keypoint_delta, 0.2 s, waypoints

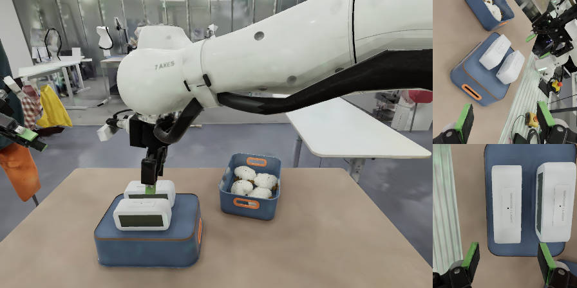R -152 339 484, -17 99 -1, 2 1 100, 68. L -453 263 552, 86 50 -2, 37 -66 -65, 75. Camera 568, 0 44 90, 100 1 0

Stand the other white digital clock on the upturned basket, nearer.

R546483497501501503501501494 L500500500498502503503497497
